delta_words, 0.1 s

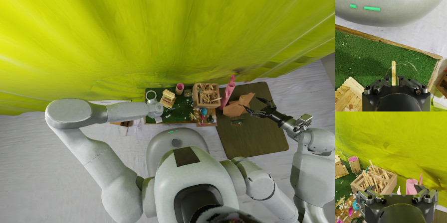R 498 623 170, -41 57 71, 86 -2 51, 97. L -82 882 138, -3 100 8, -95 0 -32, 19. Camera 899, 0 98 17, 100 0 0

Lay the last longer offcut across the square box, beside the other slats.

L left 1 down 5 near 1 tipaway 0 open 1
